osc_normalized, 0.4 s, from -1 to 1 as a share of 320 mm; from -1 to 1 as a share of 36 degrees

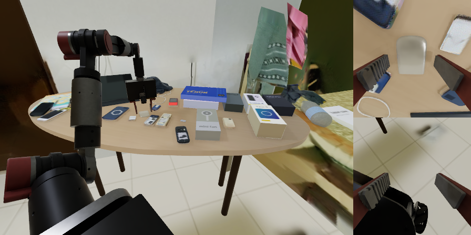R 353 -216 -391, 54 25 -81, 40 -92 -2, 70. L 446 693 24, 0 -1 -100, -92 39 0, 69. Base. Head 47 28. Camera 80 39 364, 60 65 -47, 74 -68 0

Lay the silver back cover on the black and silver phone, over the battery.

[0.000, 0.000, 0.000, 0.000, 0.000, 0.000, -1.00, 0.004, -0.004, -0.015, 0.001, -0.005, -0.014, -1.00, 0.000, 0.000, 0.000, 0.000, 0.000]
